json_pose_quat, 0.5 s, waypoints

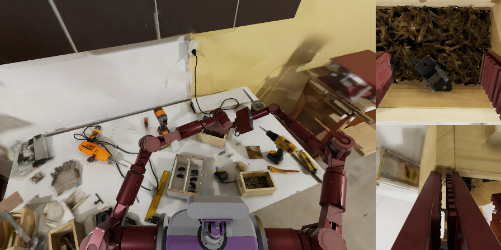R 663 -174 104, 7 74 -67, -100 10 0, 2. L 622 -92 103, 31 -10 -94, -33 -94 -1, 58. Camera -104 72 1037, 64 1 -77, 2 -100 0
{"right": {"position": [0.663, -0.174, 0.104], "rotation": [0.301, -0.612, 0.677, 0.275], "gripper": 0.002}, "left": {"position": [0.622, -0.092, 0.103], "rotation": [0.025, 0.972, -0.167, 0.164], "gripper": 0.058}}

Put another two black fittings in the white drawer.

{"right": {"position": [0.662, -0.175, 0.102], "rotation": [0.298, -0.618, 0.676, 0.269], "gripper": 0.003}, "left": {"position": [0.621, -0.094, 0.062], "rotation": [0.024, 0.976, -0.166, 0.139]}}
